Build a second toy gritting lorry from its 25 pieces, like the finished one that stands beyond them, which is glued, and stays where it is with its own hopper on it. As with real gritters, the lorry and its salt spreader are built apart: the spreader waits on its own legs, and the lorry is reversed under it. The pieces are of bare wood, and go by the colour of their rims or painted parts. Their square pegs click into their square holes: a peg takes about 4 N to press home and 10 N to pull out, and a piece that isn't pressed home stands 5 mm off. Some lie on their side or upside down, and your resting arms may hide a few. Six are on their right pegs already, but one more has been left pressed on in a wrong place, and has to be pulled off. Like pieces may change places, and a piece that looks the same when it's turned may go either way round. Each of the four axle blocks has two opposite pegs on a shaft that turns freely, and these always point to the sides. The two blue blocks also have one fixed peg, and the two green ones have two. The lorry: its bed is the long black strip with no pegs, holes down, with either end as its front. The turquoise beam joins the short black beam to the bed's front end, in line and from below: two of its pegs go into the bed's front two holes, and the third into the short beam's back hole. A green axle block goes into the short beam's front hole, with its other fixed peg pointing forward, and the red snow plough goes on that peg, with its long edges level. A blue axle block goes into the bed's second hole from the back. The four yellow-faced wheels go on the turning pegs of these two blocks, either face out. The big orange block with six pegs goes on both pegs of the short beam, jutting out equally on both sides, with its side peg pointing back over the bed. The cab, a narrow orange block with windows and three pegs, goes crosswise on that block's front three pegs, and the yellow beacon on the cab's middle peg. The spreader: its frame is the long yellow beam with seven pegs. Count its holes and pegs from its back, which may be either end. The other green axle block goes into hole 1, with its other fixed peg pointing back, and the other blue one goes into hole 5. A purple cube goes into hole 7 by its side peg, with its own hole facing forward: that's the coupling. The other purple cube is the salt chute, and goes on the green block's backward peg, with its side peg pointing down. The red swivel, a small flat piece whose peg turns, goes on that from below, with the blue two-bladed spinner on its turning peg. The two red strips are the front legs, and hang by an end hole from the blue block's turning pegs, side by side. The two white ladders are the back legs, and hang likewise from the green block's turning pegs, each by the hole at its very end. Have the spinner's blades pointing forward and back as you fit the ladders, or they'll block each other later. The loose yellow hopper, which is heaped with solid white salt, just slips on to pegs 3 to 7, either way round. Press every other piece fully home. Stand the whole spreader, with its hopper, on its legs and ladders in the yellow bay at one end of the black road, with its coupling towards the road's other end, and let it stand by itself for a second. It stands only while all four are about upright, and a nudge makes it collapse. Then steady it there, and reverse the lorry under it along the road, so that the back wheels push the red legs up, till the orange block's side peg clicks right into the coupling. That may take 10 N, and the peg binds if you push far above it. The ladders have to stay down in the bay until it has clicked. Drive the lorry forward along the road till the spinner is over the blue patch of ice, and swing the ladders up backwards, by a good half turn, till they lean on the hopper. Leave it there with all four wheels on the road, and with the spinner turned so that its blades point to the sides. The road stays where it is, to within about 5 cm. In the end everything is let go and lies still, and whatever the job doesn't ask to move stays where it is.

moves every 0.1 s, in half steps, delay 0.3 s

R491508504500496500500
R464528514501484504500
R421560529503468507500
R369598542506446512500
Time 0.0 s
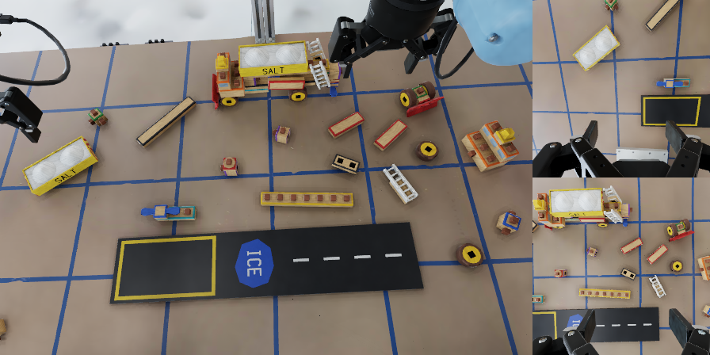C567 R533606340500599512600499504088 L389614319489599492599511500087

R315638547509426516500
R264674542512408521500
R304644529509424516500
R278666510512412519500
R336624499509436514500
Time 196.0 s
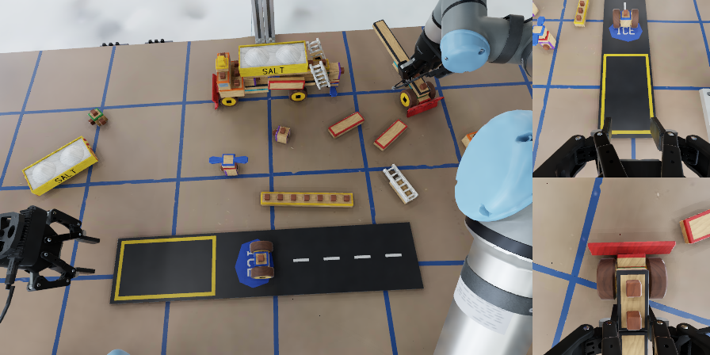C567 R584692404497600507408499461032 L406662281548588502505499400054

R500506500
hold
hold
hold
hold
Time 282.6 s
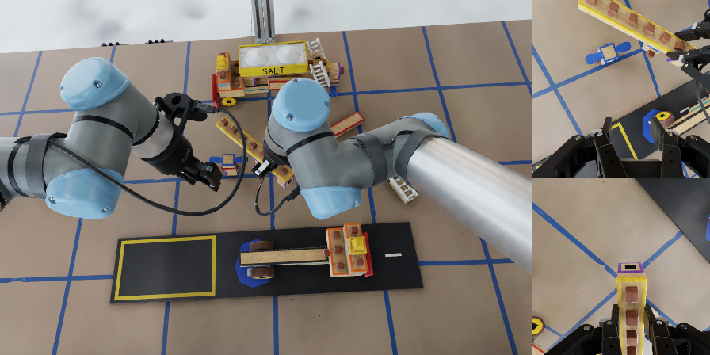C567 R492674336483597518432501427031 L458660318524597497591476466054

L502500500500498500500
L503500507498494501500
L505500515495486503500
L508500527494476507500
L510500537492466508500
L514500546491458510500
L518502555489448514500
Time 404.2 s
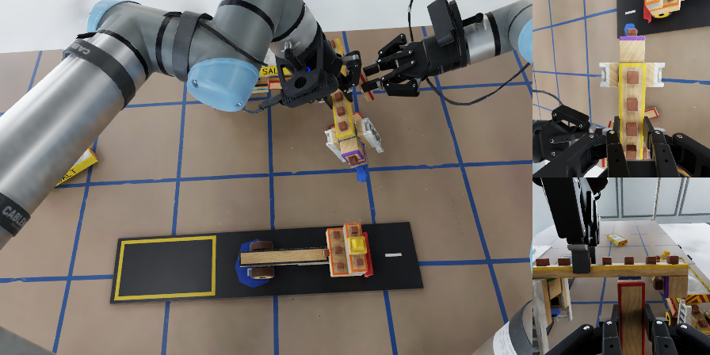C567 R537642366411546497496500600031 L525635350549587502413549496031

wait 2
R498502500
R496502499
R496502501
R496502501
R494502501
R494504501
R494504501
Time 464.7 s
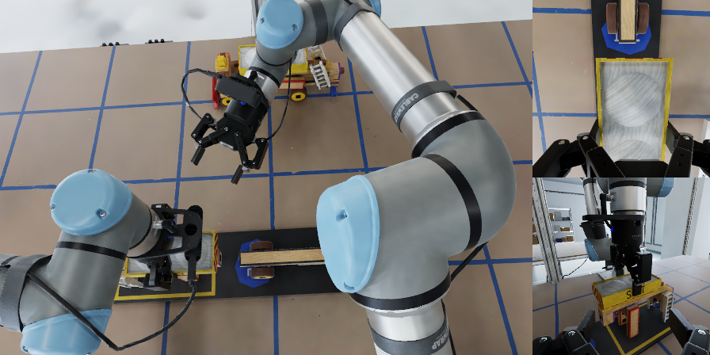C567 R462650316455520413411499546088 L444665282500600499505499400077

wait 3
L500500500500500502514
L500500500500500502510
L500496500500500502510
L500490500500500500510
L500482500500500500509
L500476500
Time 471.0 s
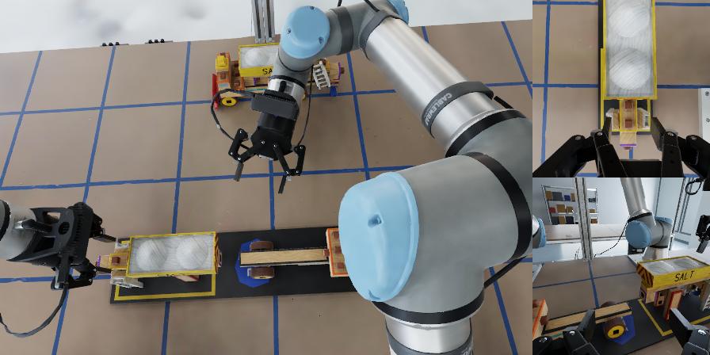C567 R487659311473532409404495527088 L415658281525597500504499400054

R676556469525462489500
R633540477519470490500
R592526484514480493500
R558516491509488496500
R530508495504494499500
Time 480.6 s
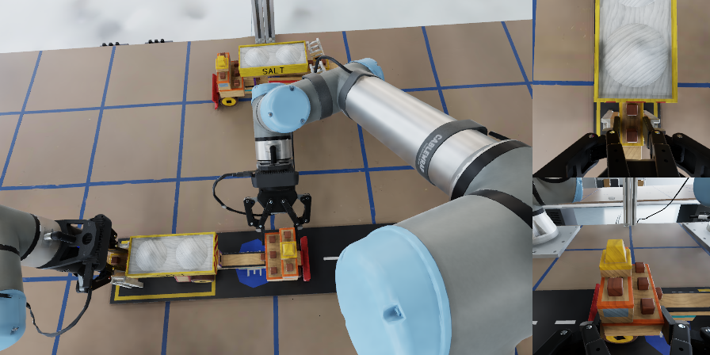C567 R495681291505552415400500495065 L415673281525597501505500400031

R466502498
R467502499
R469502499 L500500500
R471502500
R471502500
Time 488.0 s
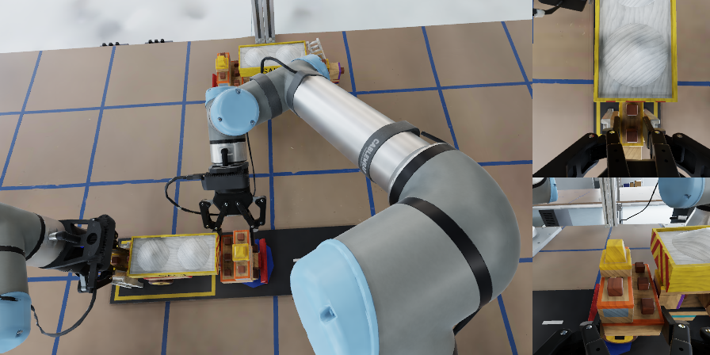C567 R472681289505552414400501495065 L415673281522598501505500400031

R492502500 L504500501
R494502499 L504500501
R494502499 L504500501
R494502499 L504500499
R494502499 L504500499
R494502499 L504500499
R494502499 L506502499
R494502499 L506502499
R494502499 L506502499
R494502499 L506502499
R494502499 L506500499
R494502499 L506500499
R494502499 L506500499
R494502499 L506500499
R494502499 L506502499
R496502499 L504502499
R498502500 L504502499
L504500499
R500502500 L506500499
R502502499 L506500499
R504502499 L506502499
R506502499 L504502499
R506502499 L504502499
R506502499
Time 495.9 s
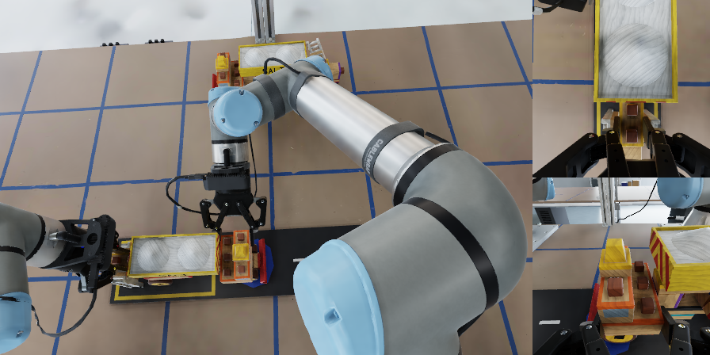C567 R472682289502552415400498496065 L415673281522598501505500400031

L500480500500500500516
R504500499 L500472502
R508500500 L499464504
R514500501 L501460504
R522500501 L506462508498500501460
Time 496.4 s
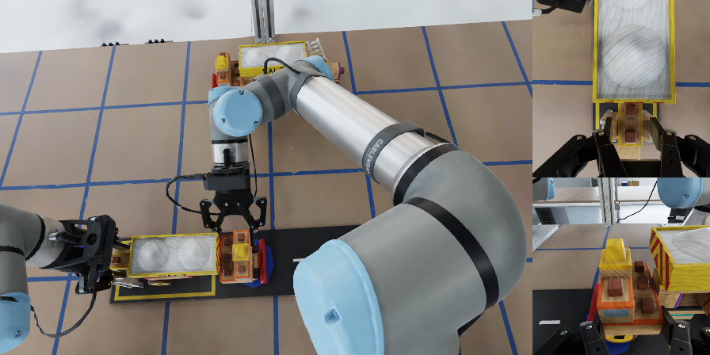C567 R472682289502552415400498496065 L416673280522597501505500400051

R531500501 L512466509496500501460
R539500501 L520476511491500502460
R545502502 L527484515489500502490
R549502503 L533490516487500503464
R551502504 L537494517487502503480
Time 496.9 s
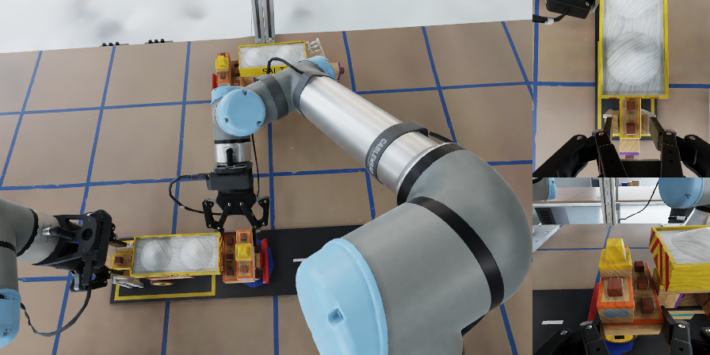C567 R474682289502552415400498496065 L417667281522598500505499400044

R551502504 L541496520487502503488
R552502504 L541498520485502503488
R552500504 L543500520485502503500
R552500504 L543500520485502503500
R552500504 L543500520485502503500
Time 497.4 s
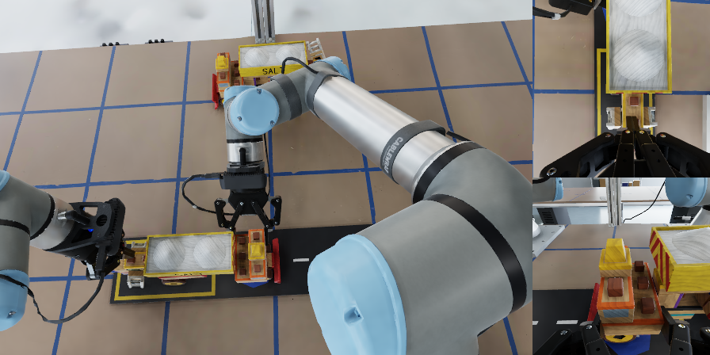C567 R480682290502552415400498496065 L421666283521598494505493400001

R551500504 L543500520485502505500
R551500504 L543500520485502505500
R551500504 L543500520485502505500
R552500504 L543500520485500503500
R552500504500500498490 L543500520485500503500
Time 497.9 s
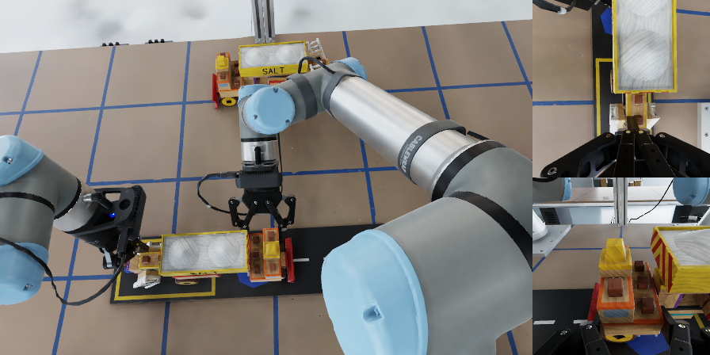C567 R488682290502552415400499496065 L428666286520597485504484401000

R552500504 L543500520485500503500
R552500504 L543500520485502503500
R552500504 L543500520485502503500
R551500504 L544500521485502503500
R551500502 L544500521485502503500
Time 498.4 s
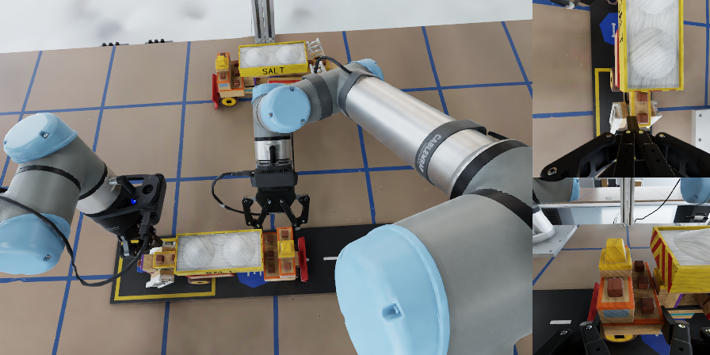C567 R495682291503552414400499496065 L435667288518596477503476403000

R551500502 L544500521485502503500
R551500504 L544500521485502503500
R551500504 L544500521485502503500
R551500504 L543502520483502502500
R551500504 L543502520483502502500
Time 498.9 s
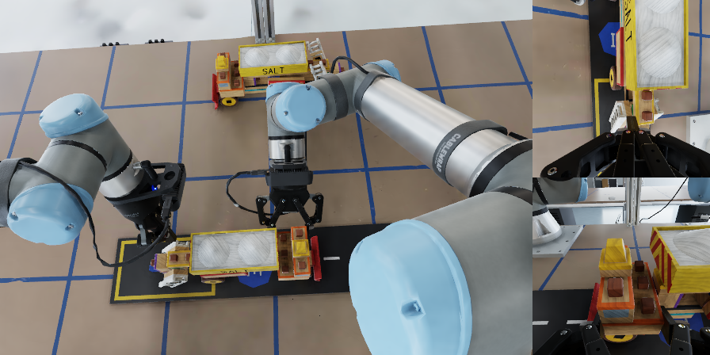C567 R502682291503552414400499496065 L441667291516594469503468405000

R551500504 L543502520483500502500
R551500504 L544500521485500503500
R551500504 L544500521485500503500
R551500504 L544500521485502503500
R552500504 L545502519485502503500
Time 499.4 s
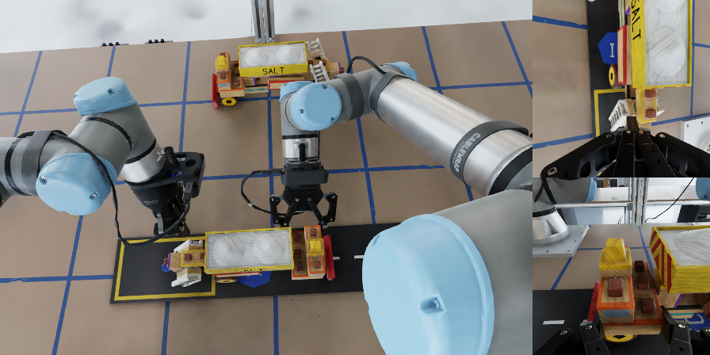C567 R509682292503552414400499496065 L448667293515591461502460408000

R552500504 L543502518485502503500
R552500504 L543506516485502503500
R552500504 L544508514485502503500
R551500504 L542512512485502503500
R551500502502498499490 L543516510485502503500
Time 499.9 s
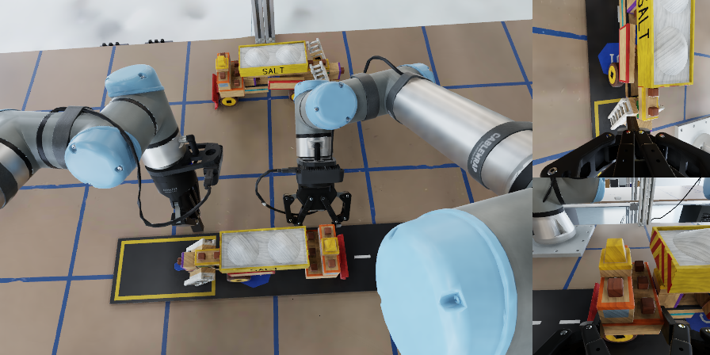C567 R516682292503552414400499496065 L455668296513587453502452412000

R551500502 L543518510485502503500
R551500502 L543520508485500503500
R552500504 L541520508485500503500
R552500504 L541520508485500503500
R552500504 L541520508485502503500
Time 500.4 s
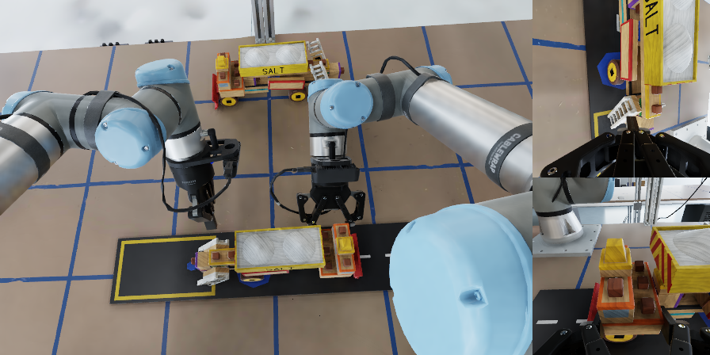C567 R523682292503552415400500496065 L461670297512583446502445416000

R551500504 L541520508485502503500
R551500504 L541520508487502503500
R551500502 L543520508487502503500
R551500502 L544520506487502503500
R551500502 L544520506485502503500
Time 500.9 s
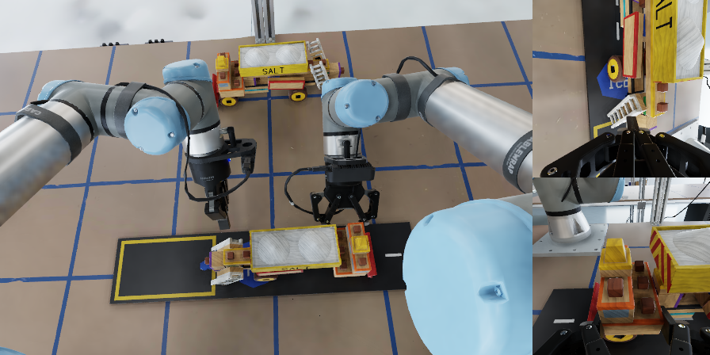C567 R531682293504552415400500496065 L467673298510579439502439421000

R552500504 L542520506485502503500
R552500504 L541520508485500503500
R551500504 L541520508485500503500
R551500504 L541520508485500503500
R545500502 L541520508485502501500
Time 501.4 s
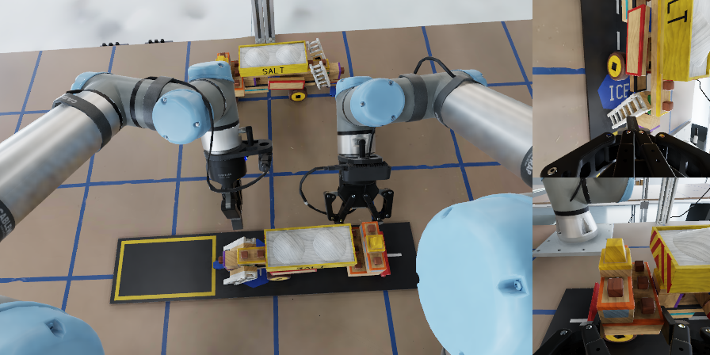C567 R538682293504552415400500496065 L474676299508574433502433426000

R541500501 L541520508487502501500
R531500501 L534516506489502502500
R522500501 L532516505489500502500
R516500500 L528514504491500502500
R515500499 L527514506491500502500
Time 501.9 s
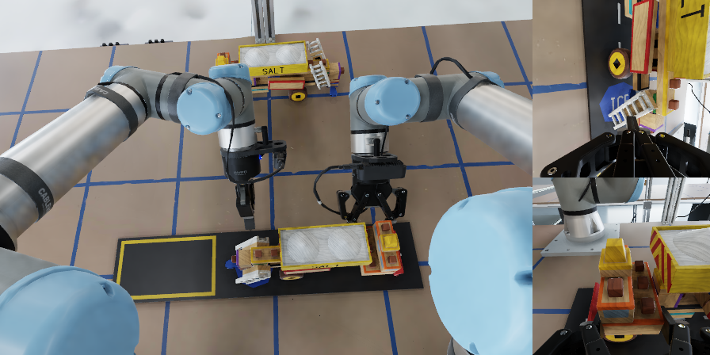C567 R545682294504552415400500496065 L480679300507569428502428431000

R510500500 L525512506491500502500
R508500500 L525512506492500500500
R506500499 L523510505492500500500
R504500499 L521510505494502501500
L516508504
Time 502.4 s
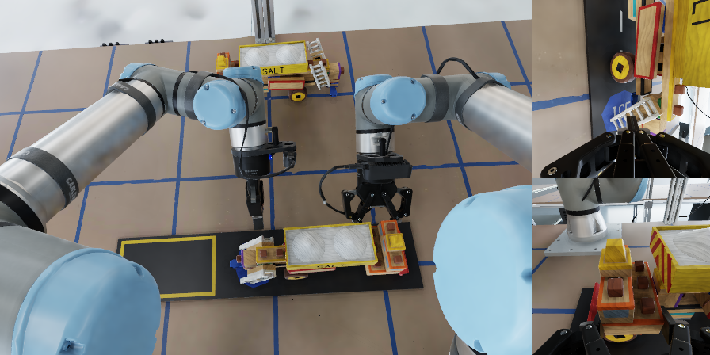C567 R547682294504552415400500496065 L484681300506565424503424435000

L514506503496502501500
L514506503
L514506503496500501500
L514506503
L511506505
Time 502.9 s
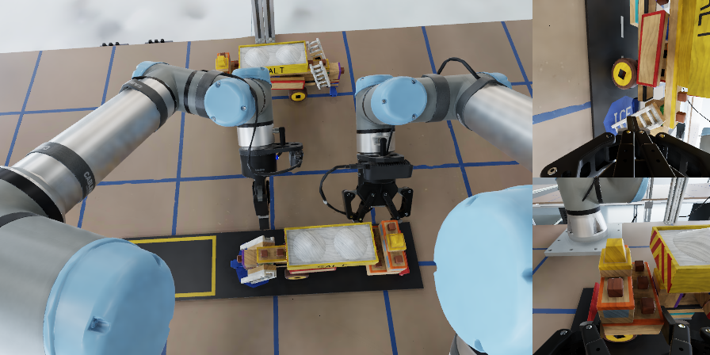C567 R547682294504552415400500496065 L487683300506563422503422437000

L511506505496500501500
L509504504
L507504504
L507502504
L507502504
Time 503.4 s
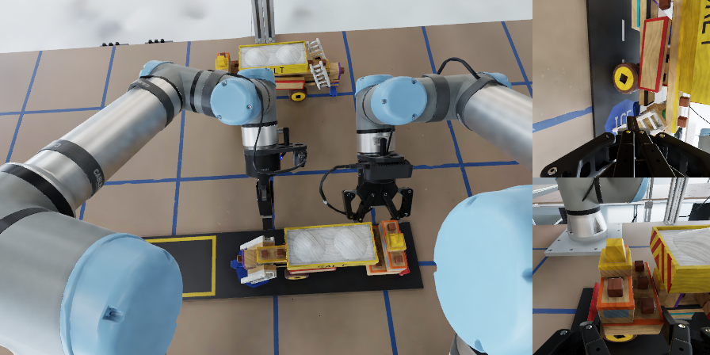C567 R547682294504552415400500496065 L489684300505561421503421439000

L507502504498500500500
L508504502
L508504502
L508504502498500501500
L507504504
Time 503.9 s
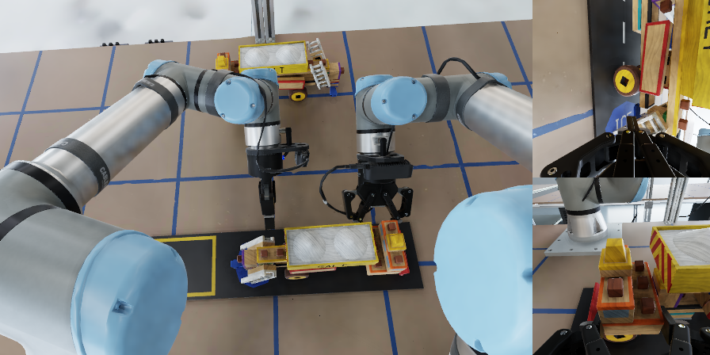C567 R547682294504552415400500496065 L490684301505560420503420440000

L507502504
L507502504498500500500
L507502504
L505502503498500500500
L503502503
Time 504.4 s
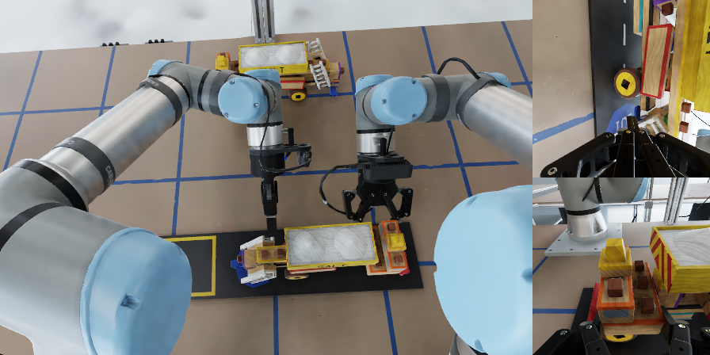C567 R547682294504552415400500496065 L491685301505559419503419441000

L503502503
hold
hold
hold
hold
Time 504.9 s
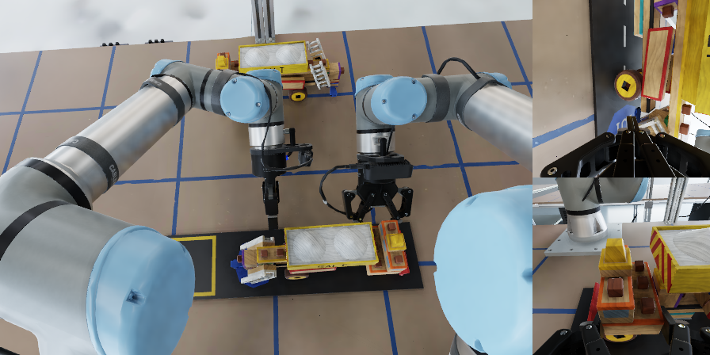C567 R547682294504552415400500496065 L492685301505558419503419442000

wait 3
L499502496
L500504492
L500510484498500500500
L500514475
L499518469496500499500
L500520465
L498520463496498499500
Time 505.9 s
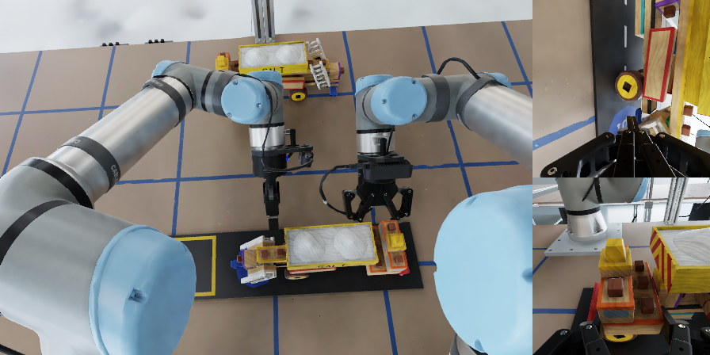C567 R547682294504552415400500496065 L492686300505558418503418442000

L499522461
L496522462
L496520464498498500500
L488518471
L480514479
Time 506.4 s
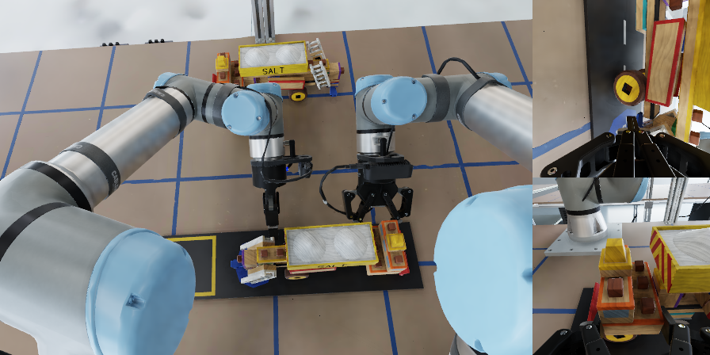C567 R547682294504552415400500496065 L492689295505556417503417444000

L473510485
L465506492
L460502495
L460498497
L460492497
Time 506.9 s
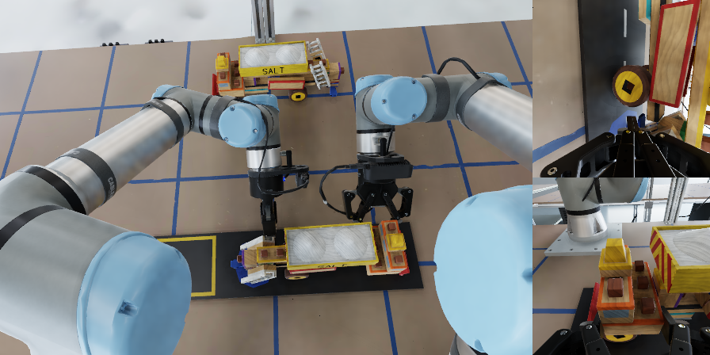C567 R547682294504552415400500496065 L490692291506555417504417445000

L459490499
L459484499
L461482499
L463478500
L466474498
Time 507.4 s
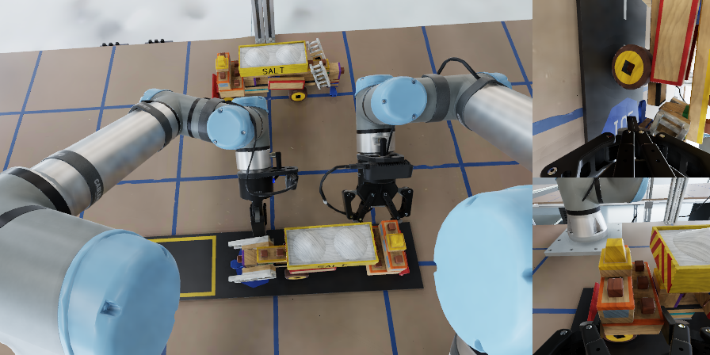C567 R547682294504552415400500496065 L484692290506555417504417445000

L467470499
L469468499
L473466500
L476464498
L480462499
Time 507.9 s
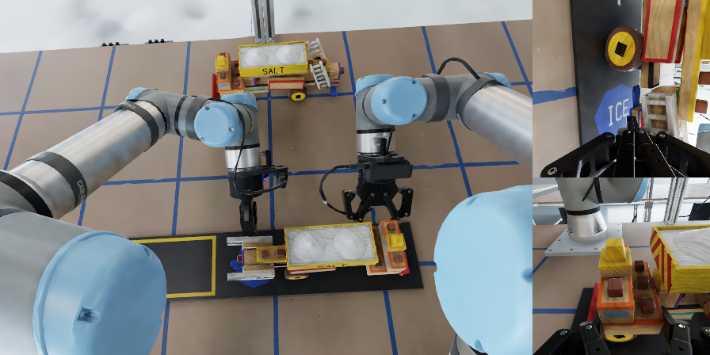C567 R547682294504552415400500496065 L479689290506555417504417445000

L482460500
L488458499
L490458500
L496456501
L499456504
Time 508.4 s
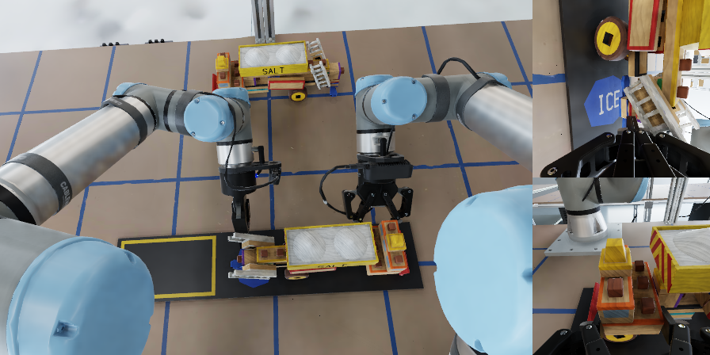C567 R547682294504552415400500496065 L476684290506555417504417445000

L503456503
L507456504
L512458503
L516460502
L520462503
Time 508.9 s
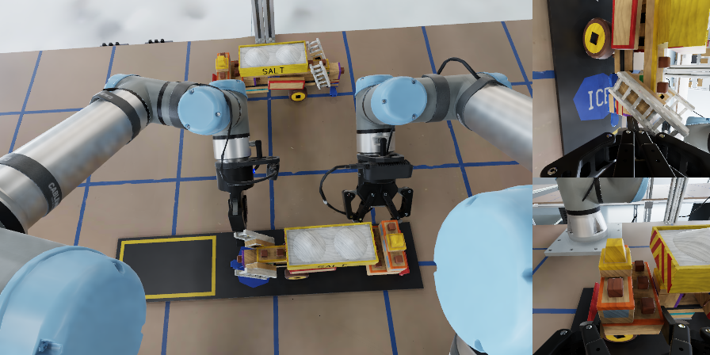C567 R547682294504552415400500496065 L475678290506555417504417445000

L524464503
L526466504
L530468503
L530472503
L530476503
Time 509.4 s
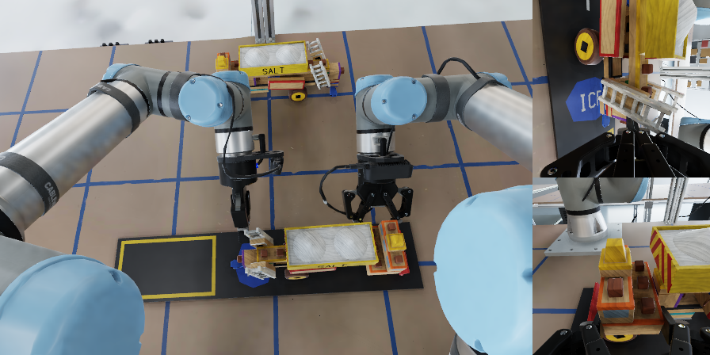C567 R547682294504552415400500496065 L477673291506555417503417445000

L522484501
L520488501
L520492501
L518494502
L516494502
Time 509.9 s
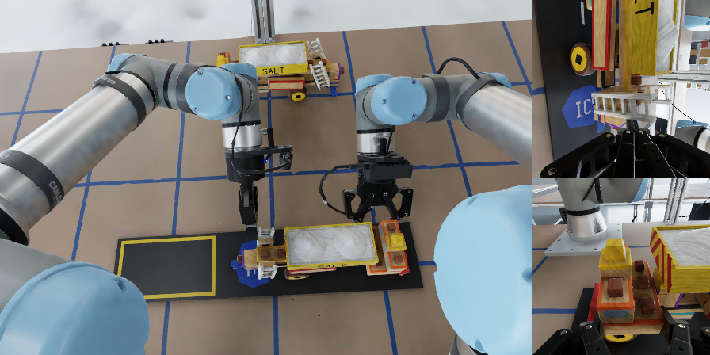C567 R547682294504552415400500496065 L481669291506555417503417445000

L510494502
L506496501
L497492503
L488490506
L480484508
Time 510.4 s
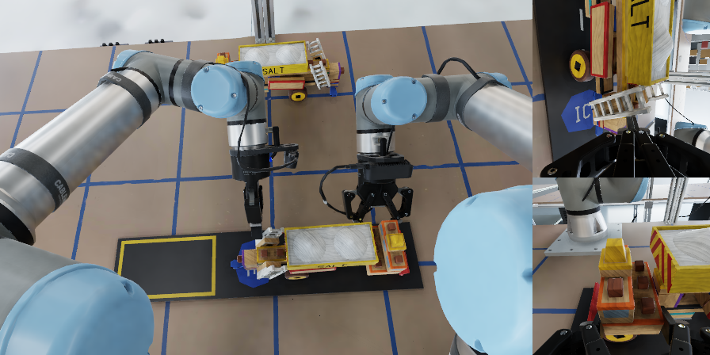C567 R547682294504552415400500496065 L484668291506555417503417445000

L473480510
L473478510
L477480509
L484484507
L488490506
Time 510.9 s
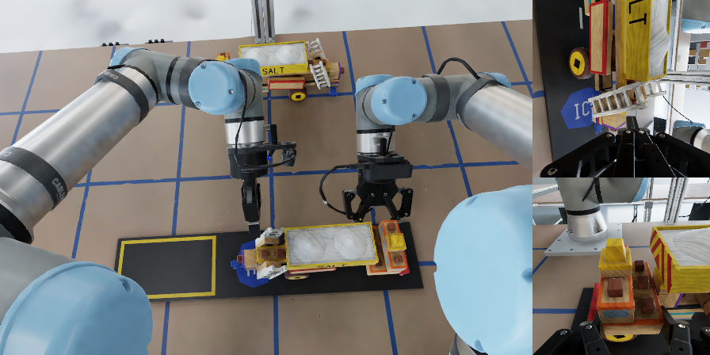C567 R547682294504552415400500496065 L483666292506555417504417445000

L493492504
L495494503
L498496501
L498496501
L498496501
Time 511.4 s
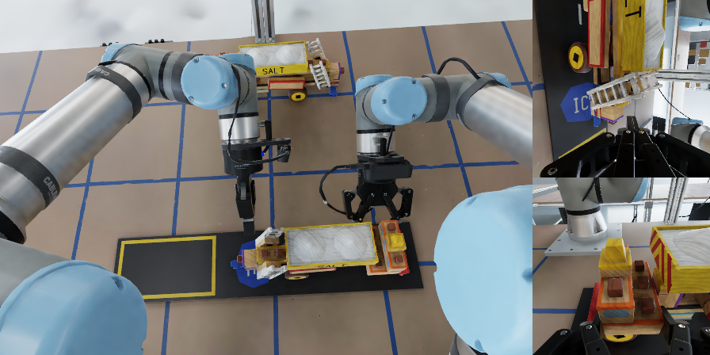C567 R547682294504552415400500496065 L480665293506555417504417445000

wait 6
L500506500500500498500
L494516501502496490500
L487532503507490479500
L478550505514484466500
L470566507523478454500
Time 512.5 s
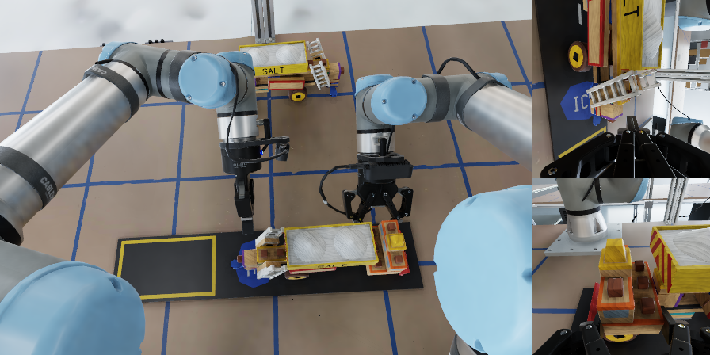C567 R547682294504552415400500496065 L480664293506555417504417445000

L461578507532472444500
L456584504541470438500
L452584501548468433500
L452580495557468433500
L453572489562470434500
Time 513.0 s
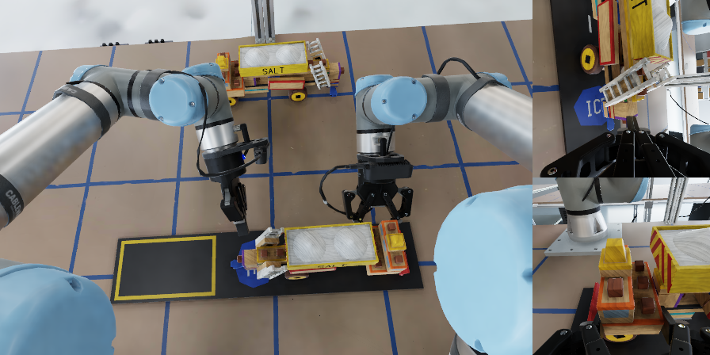C567 R547682294504552415400500496065 L476672294524559423494422438000

L458562486565472439500
L463552481564476447500
L470540481560480454500
L476528480551482465500
L483518484539488474500
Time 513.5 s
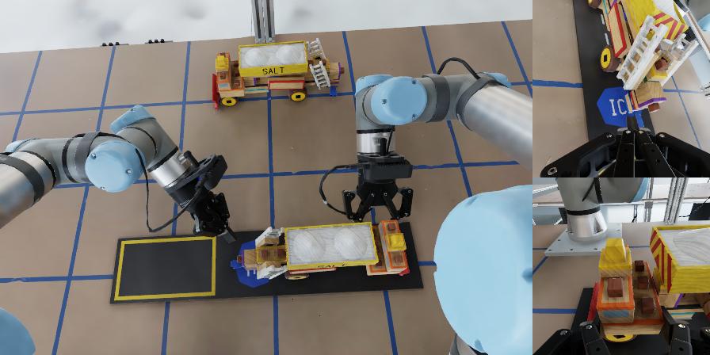C567 R547682294504552415400500496065 L470683294554564445483444419000

L490510489526492485500
L496506493514496491500
L499504496507498496500
hold
hold
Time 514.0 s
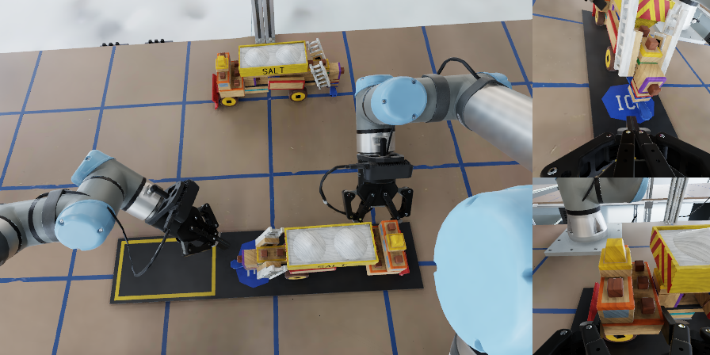C567 R547682294504552415400500496065 L466688291571563469483473405000

hold
hold
hold
hold
hold
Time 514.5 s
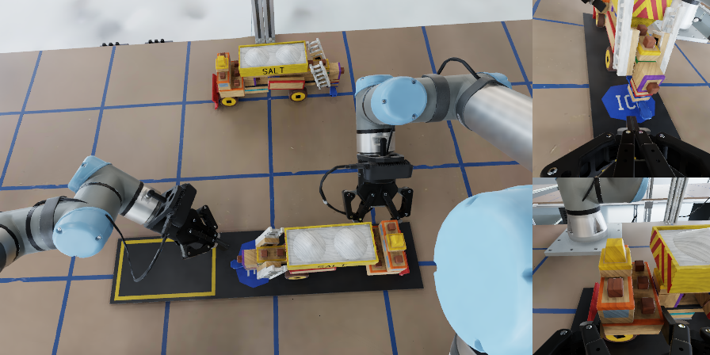C567 R547682294504552415400500496065 L466688291572563471483475405000

L502502499
L505504497
L513512495
L520518492
L525524487
L528526486
L524524483
L521522480
L512516474
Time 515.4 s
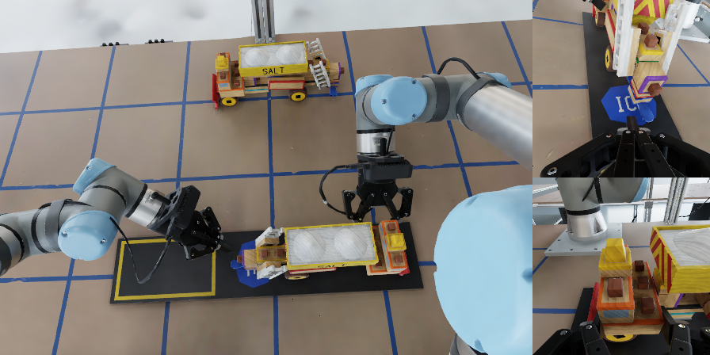C567 R547682294504552415400500496065 L468690290572563471483475405000

L505512470
L500506465
L498502463
L498500463
L500500463
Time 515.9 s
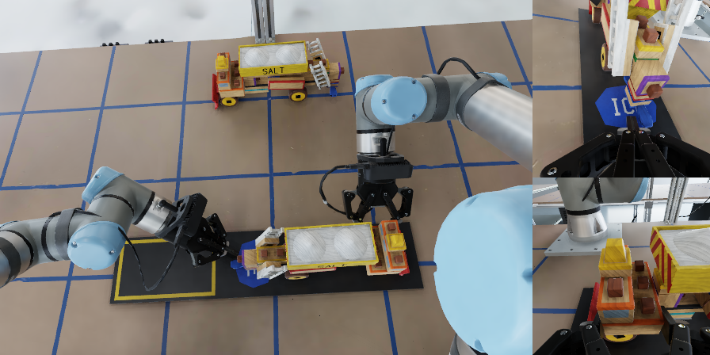C567 R547682294504552415400500496065 L470693287572563471483475405000

L505500462
L509500463
L514498464
L518498465
L524498469
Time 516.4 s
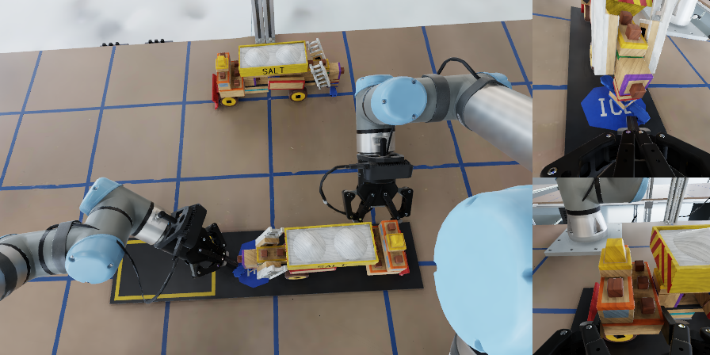C567 R547682294504552415400500496065 L470693281572563471483475405000

L525498471
L526500475
L525500479
L522500485
L519500488
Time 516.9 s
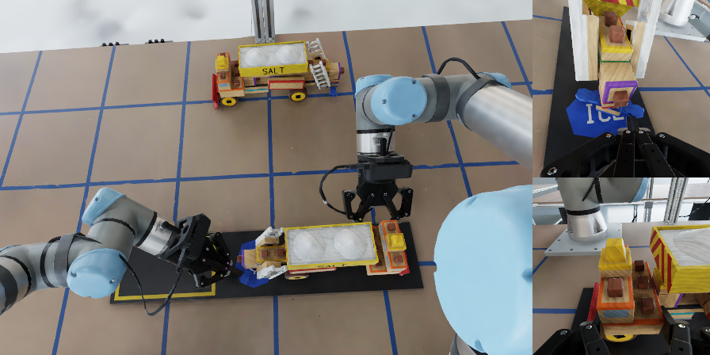C567 R547682294504552415400500496065 L473693277572563471483475405000

L512498493
L507498496
L497496497
L488496497
L480492497
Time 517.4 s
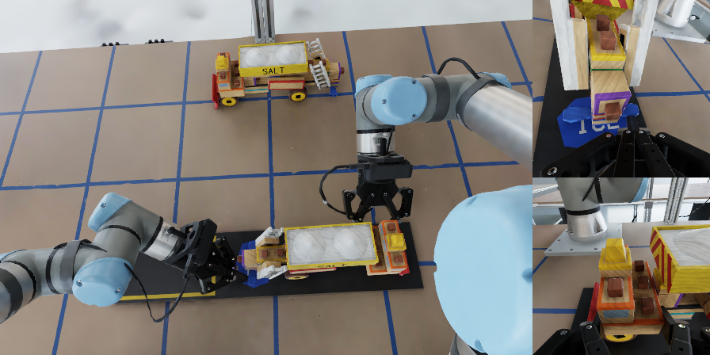C567 R547682294504552415400500496065 L476692274572563471483475405000

L472490498
L471482501
L470476503
L472470508
L473466510
